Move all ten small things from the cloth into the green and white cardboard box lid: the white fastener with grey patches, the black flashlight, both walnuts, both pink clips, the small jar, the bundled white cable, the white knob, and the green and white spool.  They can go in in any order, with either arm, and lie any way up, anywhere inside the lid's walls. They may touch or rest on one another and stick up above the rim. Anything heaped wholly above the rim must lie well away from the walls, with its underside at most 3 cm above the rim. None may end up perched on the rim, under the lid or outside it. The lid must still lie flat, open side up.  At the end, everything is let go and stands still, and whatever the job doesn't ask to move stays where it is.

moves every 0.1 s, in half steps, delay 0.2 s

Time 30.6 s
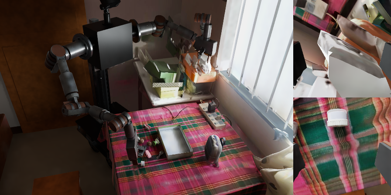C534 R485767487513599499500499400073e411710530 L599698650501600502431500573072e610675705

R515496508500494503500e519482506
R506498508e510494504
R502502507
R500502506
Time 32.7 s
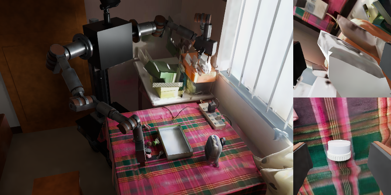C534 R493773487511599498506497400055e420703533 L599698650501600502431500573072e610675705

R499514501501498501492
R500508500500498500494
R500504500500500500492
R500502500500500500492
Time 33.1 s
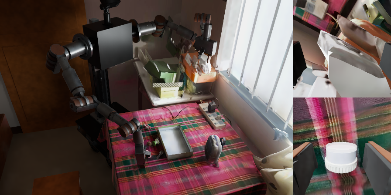C534 R492778488511599498507497400046e421703533 L599698650501600502431500573072e610675705

R500500500500500500492
R500500500500500500492
R500498500500500500492
R500500500500500500492
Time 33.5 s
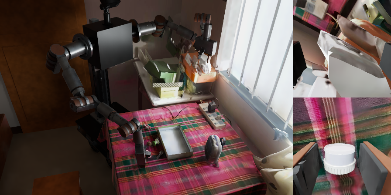C534 R492778487511599498507497400036e421703533 L599698650501600502431500573072e610675705

R500500500500500500492
R500500500500500500492
R500500500500500500492
R500500500500500500495
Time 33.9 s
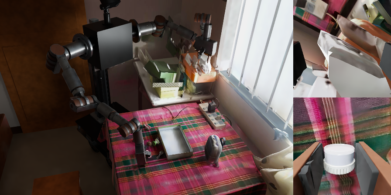C534 R493778487511599498507497400029e421703533 L599698650501600502431500573072e610675705

R500500500500500500506
R500488500
R500476500
R500472500
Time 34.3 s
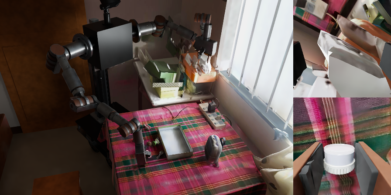C534 R492778487511599498507497400029e421703533 L599698650501600502431500573072e610675705

R501472501
R501476499
R501476499
R499474499
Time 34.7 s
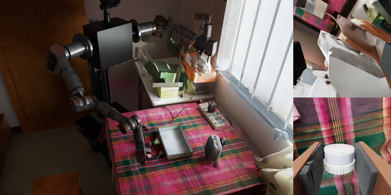C534 R493773488511599498507497400029e421703533 L599698650501600502431500573072e610675705

R500472500
R501472499
R501476499
R506478505500488500500
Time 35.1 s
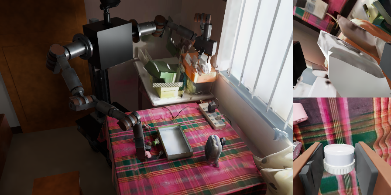C534 R493767488511599498507497400029e420701532 L599698650501600502431500573072e610675705

R512478511500476500500
R510486507501484499500
R501496501
hold
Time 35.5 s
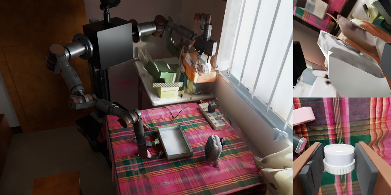C534 R494762488511599499517497401029e421699531 L599698650501600502431500573072e610675705

hold
hold
R534508525496500496500e512510516
R619522592489498482500e540528560
R703524684488494465500e566544610
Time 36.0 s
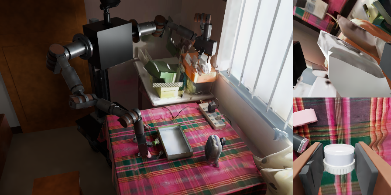C534 R495762489512599499517497402029e423700534 L599698650501600502431500573072e610675705

R732506753495492455500e570546638
R632498664500494473500e540524584
R602482647503494476500e527518572
R597476635503498473500e522516568
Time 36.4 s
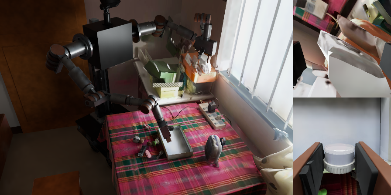C534 R533765525536593494518486403029e433707552 L599698650501600502431500573072e610675705

R550486588504496487500e512508540
R506500514
hold
hold
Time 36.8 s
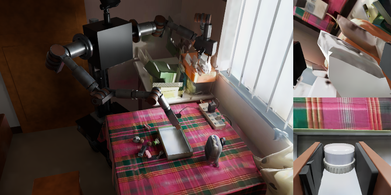C534 R547762546548588496518486403029e437709563 L599698650501600502431500573072e610675705

hold
R503512503
R506522503
R506528503
R507528504
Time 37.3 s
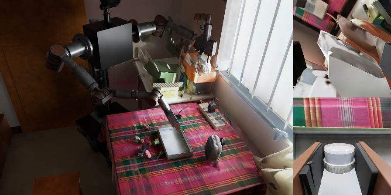C534 R547763545547588496518486403029e437709563 L599698650501600502431500573072e610675705

R503516503
R500516500
R501524496
R501528496
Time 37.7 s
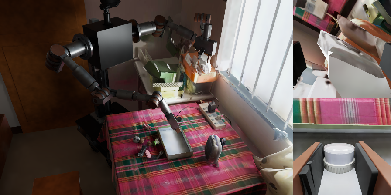C534 R548768546547588495517486403029e438708564 L599698650501600502431500573072e610675705

R500528497
R500528497
R500520497
R499510499e498496490
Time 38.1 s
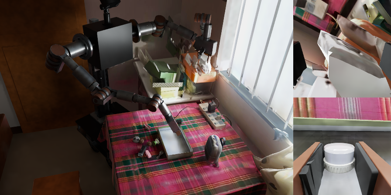C534 R549773545547588495517485403029e438708564 L599698650501600502431500573072e610675705

R500506500e497496489
R500504497500500500514
R500500497500500500509
hold
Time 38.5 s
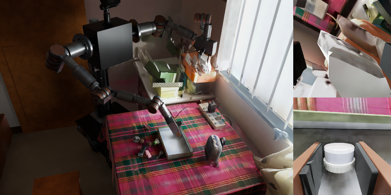C534 R549776545547588496518486403033e438707563 L599698650501600502431500573072e610675705

hold
hold
hold
hold
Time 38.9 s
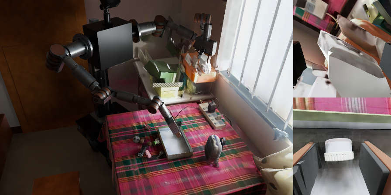C534 R549776545547588496518486403039e438707563 L599698650501600502431500573072e610675705

R500488503
R499476504
R500472503
R500474503
R499472504
R499472504
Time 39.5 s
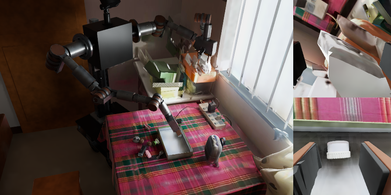C534 R549771545547588496518485403039e438707563 L599698650501600502431500573072e610675705

R500472503
R500478503
R493484499500516500508
R484484497500532500508
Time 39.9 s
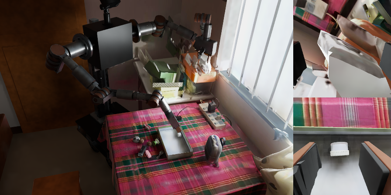C534 R548766546547588496518486403039e437708562 L599698650501600502431500573072e610675705

R489490498499520499500e491510495
Re495502490
hold
hold
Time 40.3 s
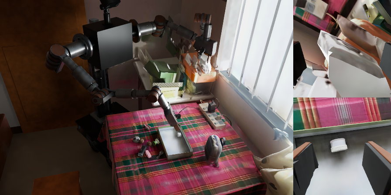C534 R546763546546588489504486401046e436710562 L599698650501600502431500573072e610675705

hold
R490504496503502503500e498500496
R460510485509512511500e491506486
R422516470514522520500e480514477
R391520459517530526500e470520468
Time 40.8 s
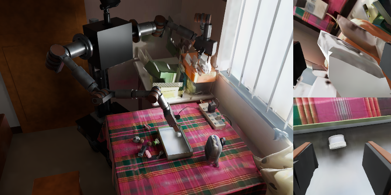C534 R544764545544589489502487401046e435710561 L599698650501600502431500573072e610675705

R370518456519538530500e464522462
R359510457518540534500e462522461
R361502464516538533500e463520464
R374496473512536529500e463518467
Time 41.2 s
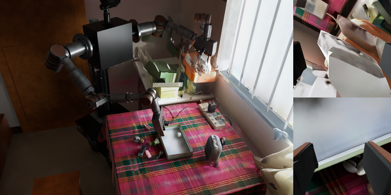C534 R519767538522597494479498402046e429714554 L599698650501600502431500573072e610675705

R398496479508528524500e470514473
R438496488504516514500e482508484
R477498496502506504500e493504493
hold
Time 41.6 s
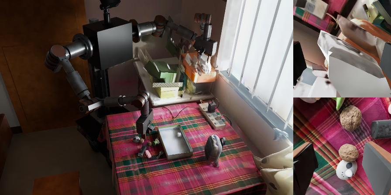C534 R495766532501600499457500410046e423717548 L599698650501600502431500573072e610675705

hold
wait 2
R494510497
R489520498
R483526498
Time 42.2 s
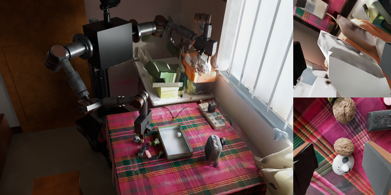C534 R493766532500600500455500410046e421718547 L599698650501600502431500573072e610675705

R490516499
R496518499
R499524499
R500526500
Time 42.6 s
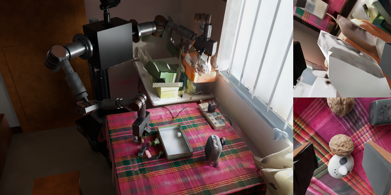C534 R491770532500600500455500410046e419721548 L599698650501600502431500573072e610675705

R499528501
R499528501
R499524501
R500514500
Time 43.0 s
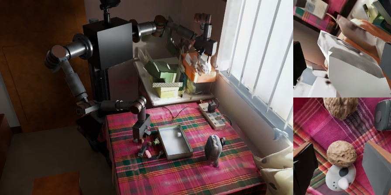C534 R491776532501600500455501411046e418722548 L599698650501600502431500573072e610675705

R499508499
R499504499500500500495
R500502500500500500495
R500500500500500500492
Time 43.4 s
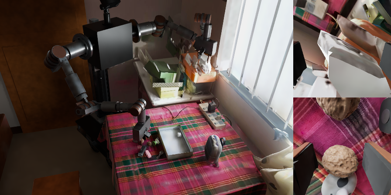C534 R491778532501600500455501411045e417723549 L599698650501600502431500573072e610675705

R500500500500500500492
R500500500500500500492
R499500501500500500492
R500500500500500500492
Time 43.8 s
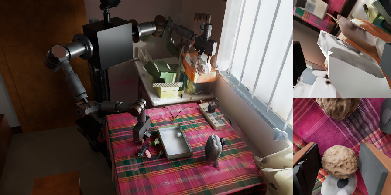C534 R491778532501600500455501411036e417723549 L599698650501600502431500573072e610675705

R500500500500500500492
R500500500500500500495
R500500500500500500495
R500488500500500500506
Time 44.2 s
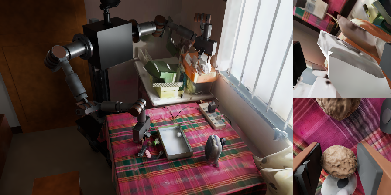C534 R491778532501600500455501411033e417723549 L599698650501600502431500573072e610675705

R500476500
R500472500
R501472499
R501472499
